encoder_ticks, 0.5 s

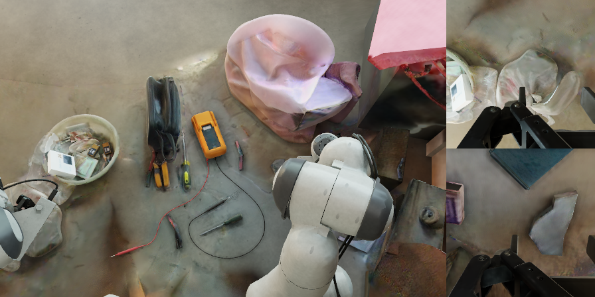R joints 1 16 -39 -149 -51 179 79, 400 -541 43, 15 -32 -93, 91 42 0, 75. L joints 26 -52 -4 -153 -1 107 -32, 284 382 342, 6 8 -99, -81 59 0, 63. Camera -10 -74 1315, 39 -8 -92, -20 -98 0
2059,2228,1603,357,1464,4081,2952,75,2340,1461,2001,309,2040,3269,1688,63

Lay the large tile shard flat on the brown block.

2036,2294,1619,390,1482,4118,2958,75,2340,1461,2001,309,2040,3269,1688,62
